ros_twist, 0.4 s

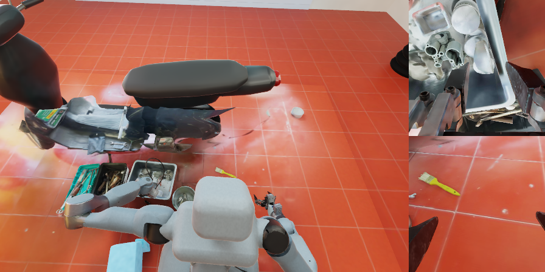R 303 -334 233, 78 22 -58, 27 -96 0, 101. L 254 493 188, 11 30 -95, -94 34 0, 38. Camera -81 41 1512, 54 4 -84, 7 -100 1

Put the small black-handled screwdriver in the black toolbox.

right_twist: {linear: {x: 0.000, y: 0.000, z: 0.000}, angular: {x: 0.00, y: 0.00, z: 0.00}}
right_gripper: {position: 0.101}
left_twist: {linear: {x: -0.107, y: -0.012, z: -0.028}, angular: {x: -0.06, y: -0.17, z: -0.20}}
left_gripper: {position: 0.032}
